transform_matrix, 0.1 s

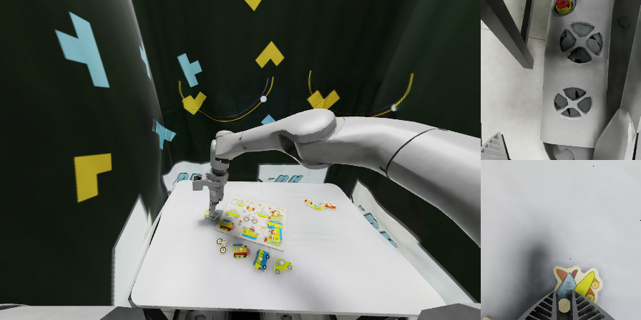R 361 155 25, -4 20 -98, 98 19 0, 11. L -117 216 -151, 24 -1 -97, 12 -99 4, 119. Base. Camera -118 24 598, 86 -1 -51, -1 -100 1
right matrix: -0.183 0.982 -0.039 0.361 0.962 0.188 0.200 0.155 0.204 -0.001 -0.979 0.025; gripper: 0.011
left matrix: 0.963 0.119 0.241 -0.117 0.126 -0.992 -0.013 0.216 0.237 0.043 -0.971 -0.151; gripper: 0.119
base: 0.000 0.000 0.000

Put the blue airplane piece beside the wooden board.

right matrix: -0.183 0.982 -0.039 0.361 0.962 0.187 0.200 0.155 0.204 -0.001 -0.979 0.025; gripper: 0.030
left matrix: 0.963 0.119 0.241 -0.117 0.126 -0.992 -0.014 0.215 0.237 0.044 -0.970 -0.151
